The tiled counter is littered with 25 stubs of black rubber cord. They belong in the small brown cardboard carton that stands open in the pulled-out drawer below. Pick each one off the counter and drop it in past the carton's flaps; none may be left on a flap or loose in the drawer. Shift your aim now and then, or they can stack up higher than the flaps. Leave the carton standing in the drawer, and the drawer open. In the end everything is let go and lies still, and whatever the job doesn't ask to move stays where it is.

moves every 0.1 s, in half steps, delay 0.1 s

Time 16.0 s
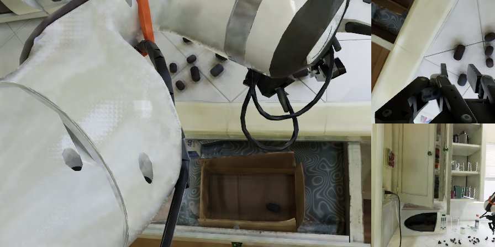C566 R507661326497600502466497594033e453548228

R542574556495532495500
R521564528495520495500
R509546510497512497500
R503528503499510496500
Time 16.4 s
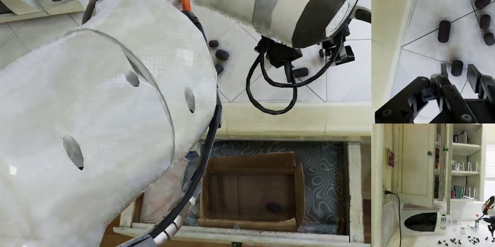C566 R513673333498600499480500598033e455559240

R503512505501508496500
R504504507503508495500
R504502509503508495500
R504502509503508495500
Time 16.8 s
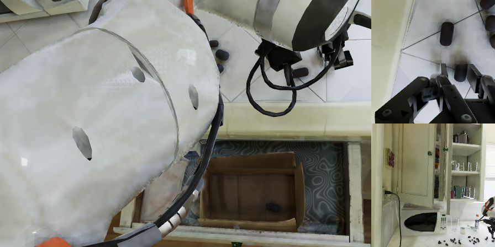C566 R513675332498600498480502598033e455560241

R504502509503508495500
R504502509503508495500
R502502508503506497500
R501502504
hold
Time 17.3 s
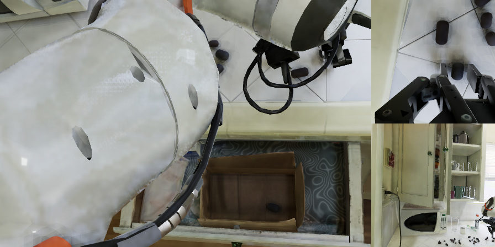C566 R513675334499600500483500599033e455561241

hold
R501502496
R499502496
hold
hold
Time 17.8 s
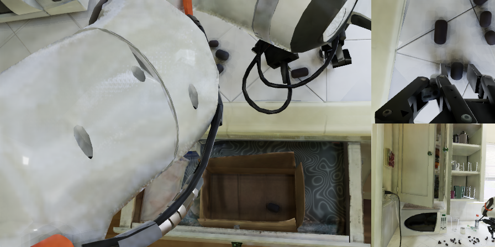C566 R514675334500600500484500599033e455561241

hold
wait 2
R500496498500498500467
R500496498500498500467
R500496498500498500472
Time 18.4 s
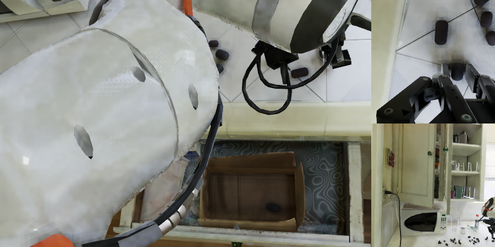C566 R514676334500600500484500599024e455561241

R500496498500498500481
R500482498500498500485
R500470498500498500485
R495442487500496500485
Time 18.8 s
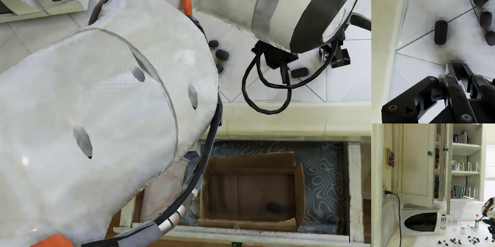C566 R513675334500600500484500599016e455560241

R488420476498494500490
R464420430496480501490
R439428387496468501490
R416452347495452503490
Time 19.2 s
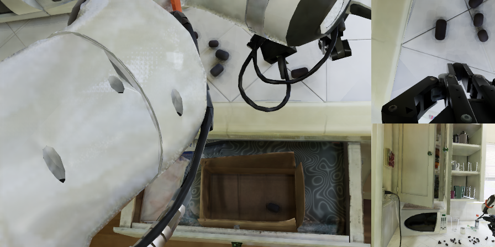C566 R512667332501600501479499598016e454555236

R402472323497440503490
R396492314501428504490
R395506311501422504490
R400538324503422505490
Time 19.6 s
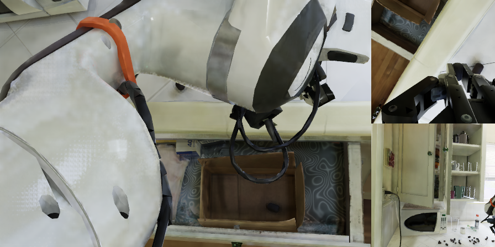C566 R501664311502600498452503588016e451542219

R408566338503422505490
R428606375503430503490
R448636407502436502490
R473640445502454500490
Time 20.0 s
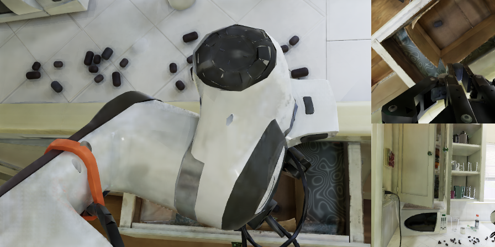C566 R488674288500600499423501564016e451536205

R490638474500472500490
R507612496500484498490
R516590507500492498490
R521558512
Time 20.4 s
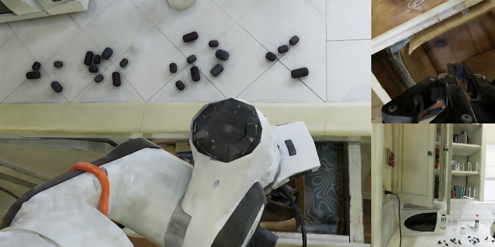C566 R483692282500600500414500552016e449539214

R520530516
R519512518
R517502519
R514500517
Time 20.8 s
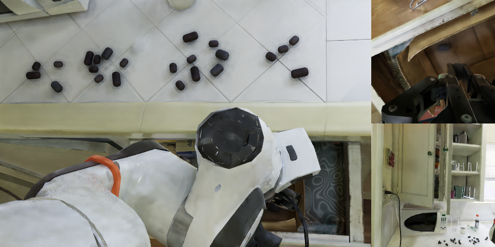C566 R483698281500600499414501551016e449542220

R513502513
R513504511
R508506506
R505506503
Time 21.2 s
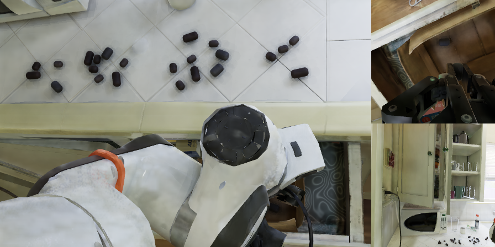C566 R485697283500600501414500551016e450543220

R500504500
hold
R498498498
R498496498
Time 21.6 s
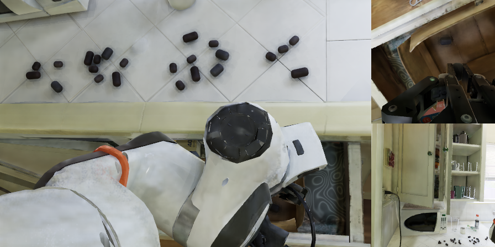C566 R486698284500600500414500551016e450543222

R498496498
R497496497
R497496497
R497496497
R498496498
R498496498
R498496498
R498496500
R498496500
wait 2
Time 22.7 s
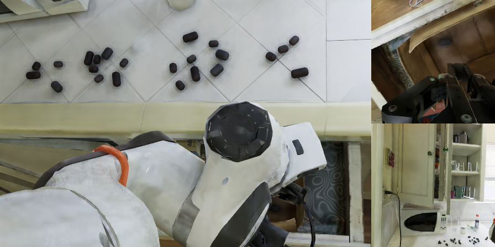C566 R485698283500600500414500550016e450543222

hold
hold
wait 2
R500500498500500500518
R500500498500500500518
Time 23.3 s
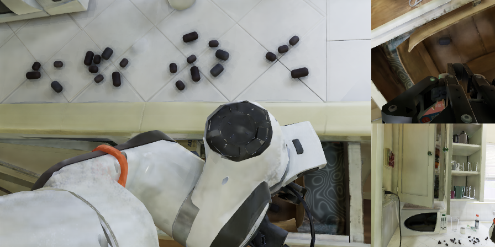C566 R485698284500600500414500550016e450543221

R500482498500500500517
R500464498500500500508
R502420502500506500500
R501380504500514498500
